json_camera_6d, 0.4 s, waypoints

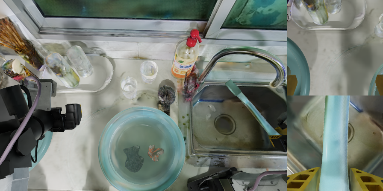R 489 144 683, -35 -3 94, 75 -60 26, 35. L -252 42 536, -2 -23 97, 100 -4 2, 93. Camera 768, 0 -36 -93
{"right": {"position": [0.489, 0.144, 0.683], "rotation": [-0.556, -0.796, -0.238, 0.753, -0.604, 0.262], "gripper": 0.035}, "left": {"position": [-0.252, 0.042, 0.536], "rotation": [-0.031, -0.974, -0.226, 0.999, -0.036, 0.015], "gripper": 0.093}}

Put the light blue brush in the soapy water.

{"right": {"position": [0.324, 0.120, 0.657], "rotation": [-0.596, -0.713, -0.369, 0.630, -0.700, 0.335], "gripper": 0.030}, "left": {"position": [-0.251, 0.042, 0.536], "rotation": [-0.031, -0.973, -0.227, 0.999, -0.035, 0.014], "gripper": 0.094}}
